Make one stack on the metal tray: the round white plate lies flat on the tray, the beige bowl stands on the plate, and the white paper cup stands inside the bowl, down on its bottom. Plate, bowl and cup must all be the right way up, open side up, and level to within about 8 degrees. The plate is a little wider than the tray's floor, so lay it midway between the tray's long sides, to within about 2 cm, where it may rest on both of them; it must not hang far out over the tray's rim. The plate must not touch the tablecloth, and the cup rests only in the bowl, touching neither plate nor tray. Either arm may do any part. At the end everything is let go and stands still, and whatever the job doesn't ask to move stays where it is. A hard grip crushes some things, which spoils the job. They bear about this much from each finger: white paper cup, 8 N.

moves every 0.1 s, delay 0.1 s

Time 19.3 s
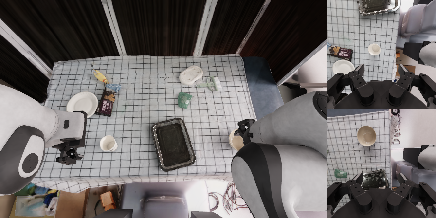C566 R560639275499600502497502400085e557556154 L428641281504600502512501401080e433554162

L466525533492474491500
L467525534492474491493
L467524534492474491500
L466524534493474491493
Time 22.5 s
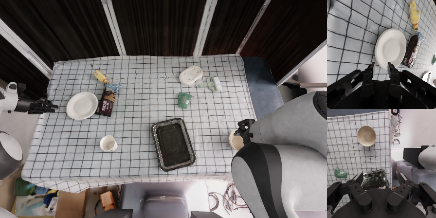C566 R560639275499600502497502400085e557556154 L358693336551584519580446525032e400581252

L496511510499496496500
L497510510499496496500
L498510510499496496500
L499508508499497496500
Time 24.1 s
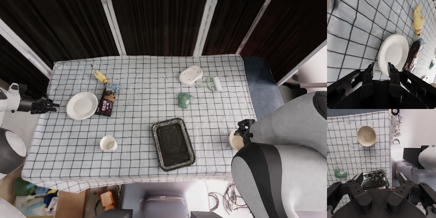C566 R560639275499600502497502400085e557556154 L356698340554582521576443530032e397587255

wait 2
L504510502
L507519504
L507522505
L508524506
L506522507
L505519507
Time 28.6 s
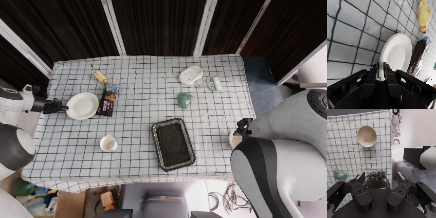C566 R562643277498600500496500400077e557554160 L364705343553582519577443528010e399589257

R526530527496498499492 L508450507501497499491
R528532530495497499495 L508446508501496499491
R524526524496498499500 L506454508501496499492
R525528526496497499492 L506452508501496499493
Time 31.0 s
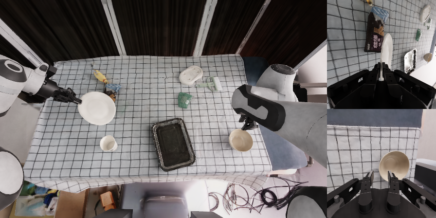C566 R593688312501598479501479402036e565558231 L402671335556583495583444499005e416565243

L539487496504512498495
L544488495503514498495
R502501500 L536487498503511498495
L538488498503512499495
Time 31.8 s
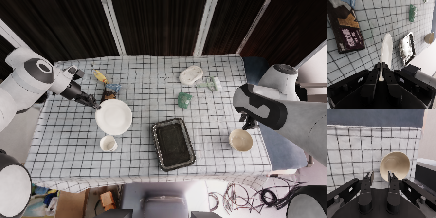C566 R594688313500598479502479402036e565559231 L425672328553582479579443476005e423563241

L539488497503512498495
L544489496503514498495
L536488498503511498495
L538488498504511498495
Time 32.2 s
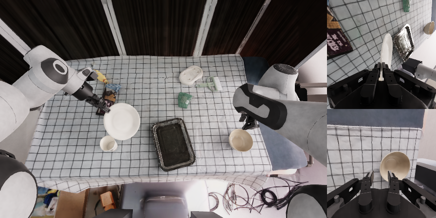C566 R594688313500598479502479402036e565559231 L434673325551582473575443467005e426562240

L540488497504512498495
L545489496503514498495
L537489499503511498495
L539489499503511498495
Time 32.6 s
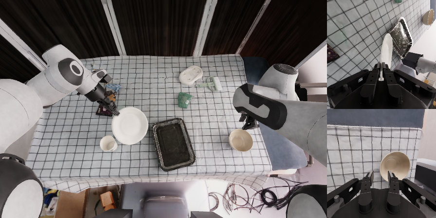C566 R594688313500598479502479402036e565559231 L447673321546582465569443456005e429561240

L540490498503512498495
L545490496503514497495
L537489499503511497495
L539490499503511497495
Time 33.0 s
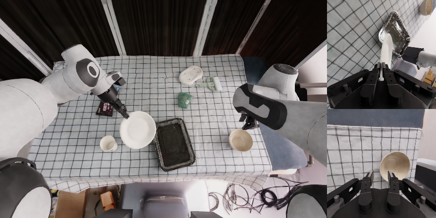C566 R594688313500598479502479402036e565559231 L458674318541582460562443447005e433561240

L541490498502512498495
L546491497502514498495
L538491500502511497495
L541492501502512497495
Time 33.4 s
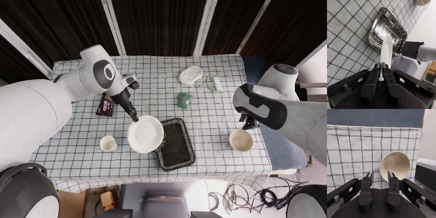C566 R594688313500598479502479402036e565559231 L467674314536582455556443440005e436561240

L542493502502513497495
L547494501501514497495
L540493505501511497495
L543494506501511497495
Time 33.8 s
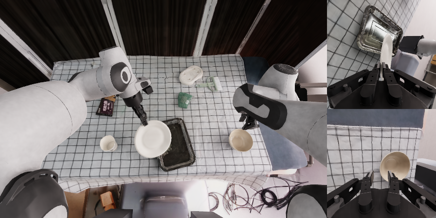C566 R594688313500598479502479402036e565559231 L479675309528582450545443431005e440562240

L545494506501512497495
L548494505501513496495
L542494507501511496495
L539494508500510497495
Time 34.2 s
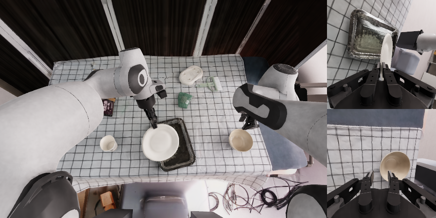C566 R594688313500598479502479402036e565559231 L490675306521582447536443426005e444563241

L534494509500509497495
L532493510500507496495
L530493510500506496495
L527492510500505496495
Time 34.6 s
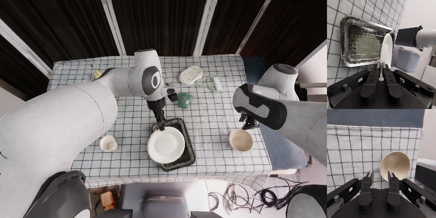C566 R594688313500598479502479402036e565559231 L497676305516582445529443423005e447565243

L525492511501504496495
L523492511501503496495
L522491511500503497495
L522491510500503497495
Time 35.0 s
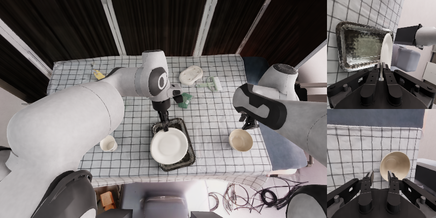C566 R594688313500598479502479402036e565559231 L501677304513582444524443422005e448566244

L522492511500503497495
L520492511500502496495
L518492512500500496495
L515491512500500496495
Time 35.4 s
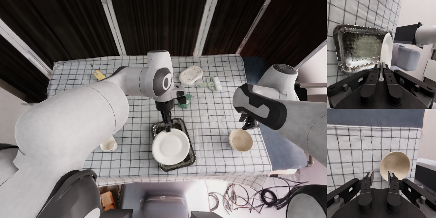C566 R594688313500598479502479402036e565559231 L504677303511582444522443421005e450567245

L513490512500499496495
L513490512500499496495
L513490512501499496495
L512491511500499497495
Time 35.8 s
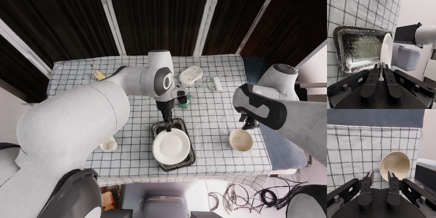C566 R594688313500598479502479402036e565559231 L504676304511582444521443421005e450568245

L510493508500499497495
L506496505
L503499502
hold
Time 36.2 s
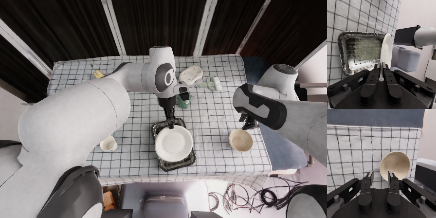C566 R594688313500598479502479402036e565559231 L507675307513582445519443420005e450569246

hold
L501499498
L501499498
hold
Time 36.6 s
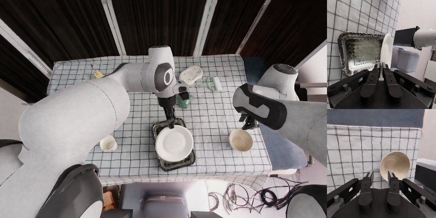C566 R594688313500598479502479402036e565559231 L507675307514582444520442421005e450569247

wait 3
L501513500
L503527500
L504533501
L504535503
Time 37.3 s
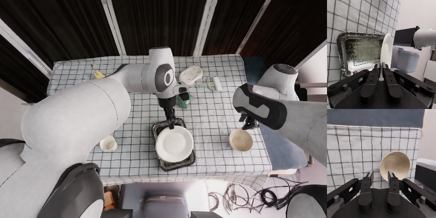C566 R594688313500598479502479402036e565559231 L507677306514581443520442421005e450570247

L504531505
L503526507
L501524510
L500523513503502500495
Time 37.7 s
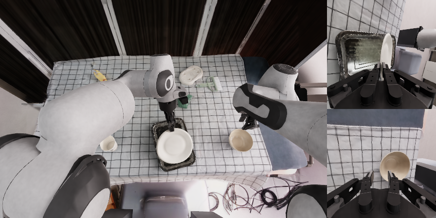C566 R594688313500598479502479402036e565559231 L508685306514580442521441422005e451573251

L499526517503502500495
L498530520503502500495
L496535522503502500495
L495538523503502501495
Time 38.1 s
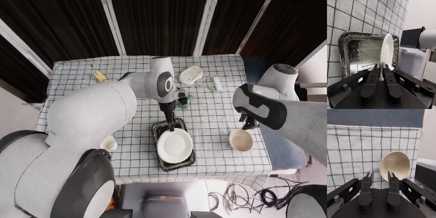C566 R594688313500598479502479402036e565559231 L508689307515580442521440423005e451576253

L495534520503502501494
L495533519504502501494
L495532517504503501494
L495530516505503501494
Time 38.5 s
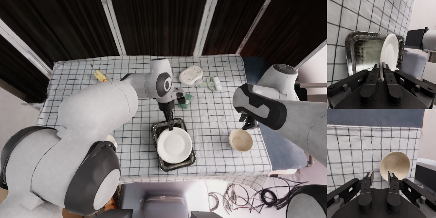C566 R594688313500598479502479402036e565559231 L507695311516579441521439423007e452581257

L495529515505503502493
L495527514505503502493
L495526514505502502493
L495526513505502502493
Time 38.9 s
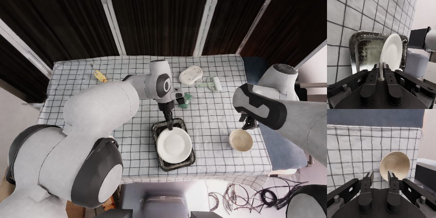C566 R594688313500598479502479402036e565559231 L507699312516579441520439423008e452584259

L495526513505502503493
L495526513505502503492
L496523512505502503492
L496521511505502503492
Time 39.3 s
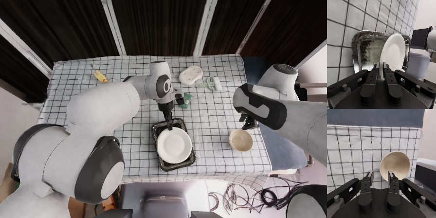C566 R594688313500598479502479402036e565559231 L507702313516579441520439423008e453585260

L496518511505502502492
L496516510505502502492
L496516510505502502492
L496514509504502503492
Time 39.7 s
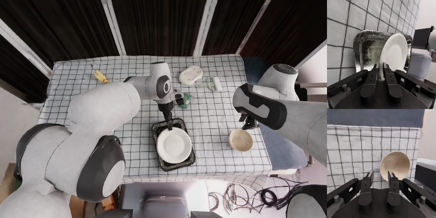C566 R594688313500598479502479402036e565559231 L507704314516580442520440423009e453587261

L497510507503502502491
L498506505
L498502503
L498501503
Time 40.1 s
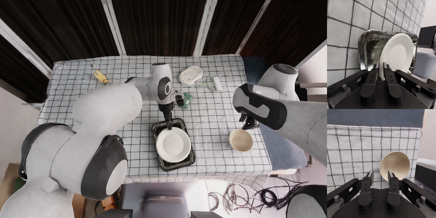C566 R593687313500598479502479402036e565559231 L506707315514582444519442421009e454588262

L498501502
hold
hold
hold
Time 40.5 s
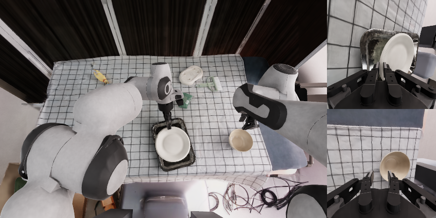C566 R593687313500598479502479402036e565559231 L506707316513582444519443420009e454588262

hold
R499515497 L501500499500499500515
R499530495 L501499499500499500515
R499537494 L501499499500499500514
R500543496 L502495495498500500506
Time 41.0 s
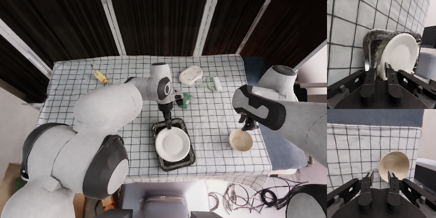C566 R593690311500598478502478402036e565559232 L505708317513583445519444420021e454588262

R501544497 L501496495
R501537500 L499484504
R501530501 L497472513
R501523503 L495460520
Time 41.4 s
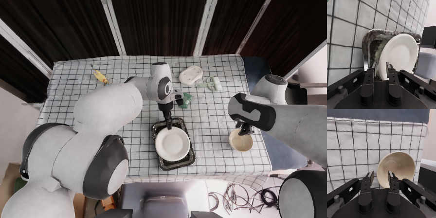C566 R593700309500597477502477403036e566562236 L505707318513583446519444419024e454588262

R500517504 L495462516
R500513504 L496457512497500500500
R500510504 L496452507496499500500
R501509504 L496446505496499500500
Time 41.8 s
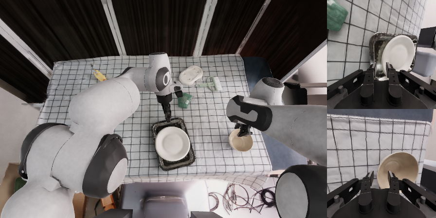C566 R593703308500597477502477403036e566563238 L504699325513584447519445419024e453588262

R501509504 L496452502496500500500
R501509504 L486454494499500501506
R501508503 L475456486502500501506
R501506502 L467457480503500502500
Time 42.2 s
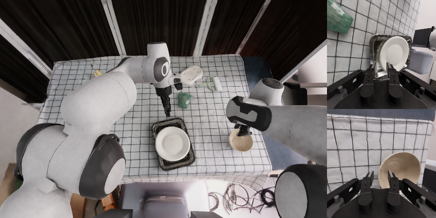C566 R593704309500598478502478402036e566563238 L503690328513584447519446418028e452586261

R501503501 L459464472505501502509
L454473467508501502509
L452481461509502501506
L461486462507502500500
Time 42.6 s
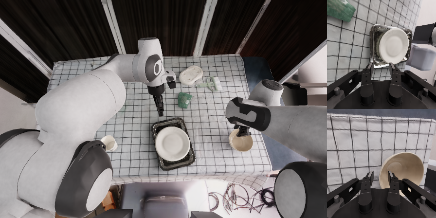C566 R593705309500598479501479402036e566564239 L493683327511588453522452415039e448576254

L461487461507502500509
L459488461508502500509
L455488460509503501506
L463488463507502500500
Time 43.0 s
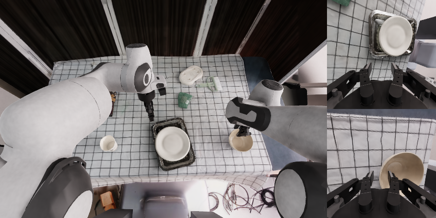C566 R593705309500598479502479402036e566564239 L483683322509591460522459412048e445568246

L461487462507502500509
L460488462508502501509
L455489461509502501507
L464489465507502501500
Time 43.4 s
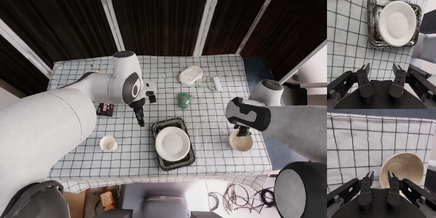C566 R593705309500598479502479402036e566564239 L472682316507594468522467408057e442560237

L462489464508502500510
L461490463509502501509
L456491461510503501506
L464491464507502501500
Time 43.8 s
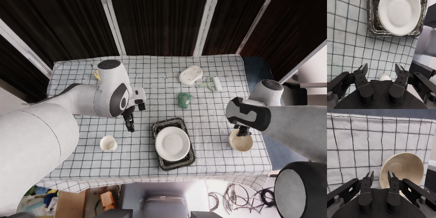C566 R593705310500598479502479402036e566564239 L460682310505597477522477405067e438555227

L463490464508502501509
L462491464509502501509
L459492463509502501506
L465492465507502500500
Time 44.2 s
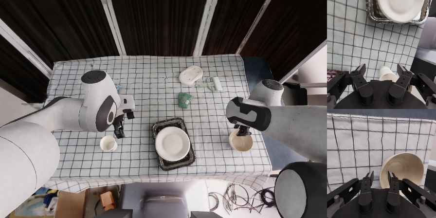C566 R593705310500598479502479402036e566564239 L450681305502599486522486403077e435551217

L468492467507502500509
L473493470506502500509
L476494472506502501509
L479495473505501501500
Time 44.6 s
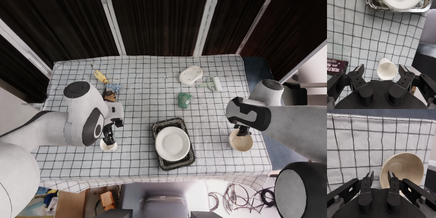C566 R593705310500598479502479402036e566564239 L441680301501600492521492403083e433549209

L482495475504501500500
L485495477503501500500
L486495479
L487496480502501500500
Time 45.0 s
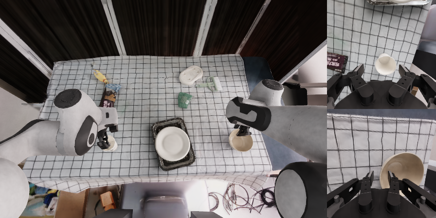C566 R593705310500598479502479402036e566564239 L436680297500600497521497402085e432548204

L488496481502501500500
L488497481502501500500
L490497482
R500500499500500500464 L492497483
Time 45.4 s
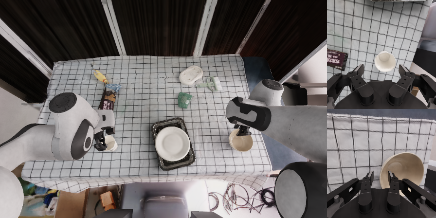C566 R593705310500598479502479402036e566564239 L433680296500600499521499402085e432548201

R500500499500500500464 L495497484
R500500499500500500468 L496497485
R500500499500500500478 L496497485
R500500499500500500488 L497497487
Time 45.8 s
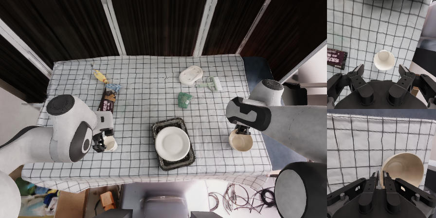C566 R593705310500598479502479402009e566564239 L432680295500600499521499402085e432548200

R500501499500500500494 L498497491
R500501499500500500494 L500498495
R500501499500500500494 L501499498
hold
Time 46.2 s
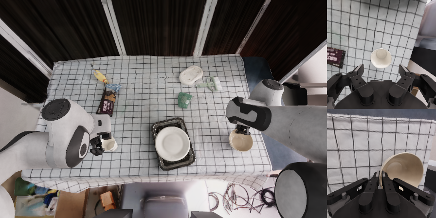C566 R593705310500598479502479402006e566564239 L431679292500600500520500402085e431548196

hold
hold
hold
hold
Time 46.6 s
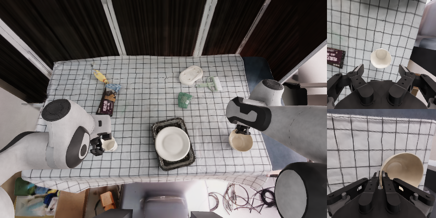C566 R593705310500598479502479402006e566564239 L432679292500600500520500402085e432548196

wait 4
L501501502
L501501502
L501500502
hold
R492479500
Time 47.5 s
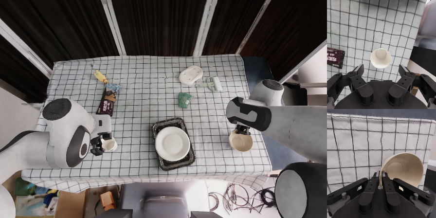C566 R593705309500598479502479402006e566564239 L432679292500600499520500402085e432548196

R484457500
R471451501
R460451502
R454460501
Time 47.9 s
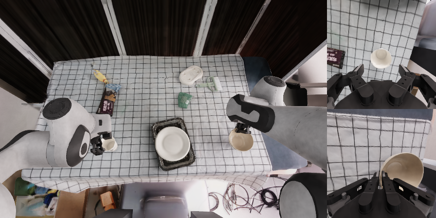C566 R590697309499598479504479402006e565561234 L432679292500600499520499402085e432548197

R450475499
R449486498
R449492498499502498494
R463494499499503498494
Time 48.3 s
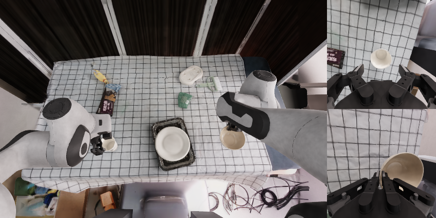C566 R575691309499598480505480402006e561557228 L432679292500600499520499402085e432548197

R463494501499503498494
R462493502500503498494
R456493502500503499494
R464492502500503499494
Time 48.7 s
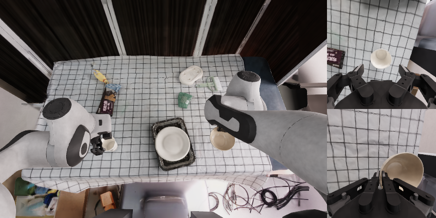C566 R565691308500598479505479402006e558556228 L432679292500600499520499402085e432548197

R462492502500503499494
R460492502500503498494
R454492502500503498494
R463493502500503498494
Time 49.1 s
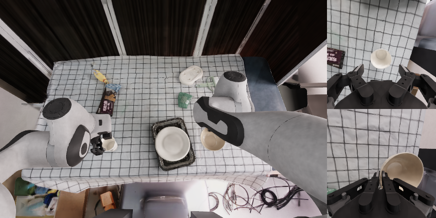C566 R553691308499598479505479402006e556556227 L432679292500600499520499402085e432548197

R461493502500503499494
R459493503500503499494
R454493503500503499494
R463493504500503498494
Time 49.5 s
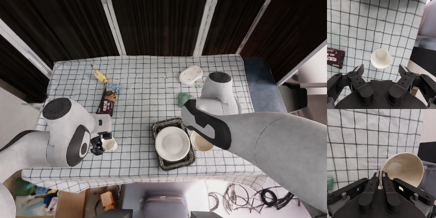C566 R541691307499598479505479402006e553556227 L432679292500600499520499402085e432548197

R461493506500503498494
R458493507500503498494
R455493508500503499494
R461494508500503499494
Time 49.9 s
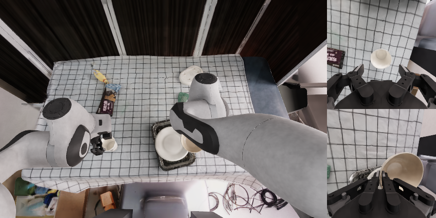C566 R530690306500598479505479402006e550556227 L432679292500600499520499402085e432548197

R465496508500503499494
R470498509499503498494
R472499509499504498494
R474499510499503499494
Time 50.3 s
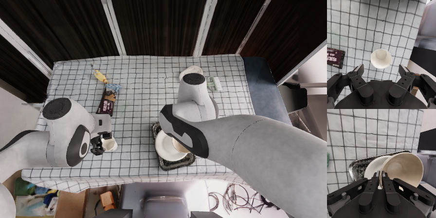C566 R521689306500598480506480402006e548556227 L432679292500600499520499402085e432548197

R476499509499503499494
R479498509499503499494
R481498509499503499494
R482498509499503498494
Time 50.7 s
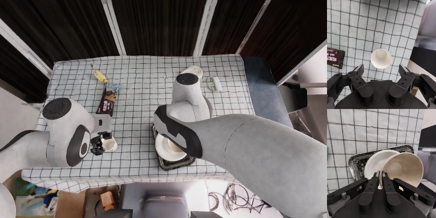C566 R516690306499598480505480402006e547557228 L432679292500600499520499402085e432548197

R482498508499503498494
R482498508499503498494
R485498508499503499494
R489498508499503499494
